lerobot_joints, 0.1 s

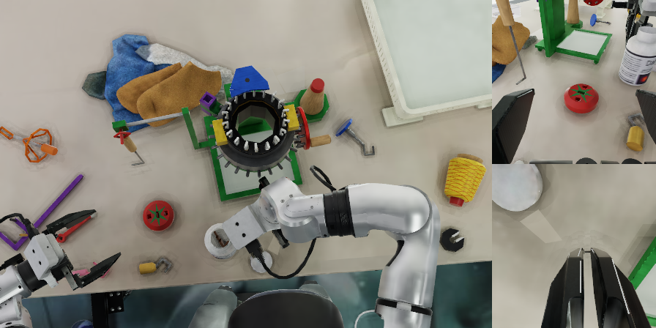R joints -98 -33 89 -17 31 57 52, 227 -6 43, -2 7 -100, 87 50 2, 6. L joints 14 83 -18 25 -88 -40 -81, 202 271 105, 51 -83 -21, -85 -53 1, 80. Camera 90 39 927, 26 -1 -96, -4 -100 0
{"right_j1.pos": -97.8, "right_j2.pos": -33.1, "right_j3.pos": 89.2, "right_j4.pos": -17.1, "right_j5.pos": 30.9, "right_j6.pos": 57.2, "right_j7.pos": 52.3, "right_grip.pos": 7, "left_j1.pos": 14.1, "left_j2.pos": 83.1, "left_j3.pos": -18.1, "left_j4.pos": 25.1, "left_j5.pos": -87.5, "left_j6.pos": -39.7, "left_j7.pos": -81.2, "left_grip.pos": 98}

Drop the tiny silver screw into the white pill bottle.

{"right_j1.pos": -97.1, "right_j2.pos": -33.9, "right_j3.pos": 77.9, "right_j4.pos": -28.1, "right_j5.pos": 40.9, "right_j6.pos": 69.9, "right_j7.pos": 48.4, "right_grip.pos": 0, "left_j1.pos": 14.1, "left_j2.pos": 83.1, "left_j3.pos": -18.1, "left_j4.pos": 25.1, "left_j5.pos": -87.5, "left_j6.pos": -39.7, "left_j7.pos": -81.2, "left_grip.pos": 100}
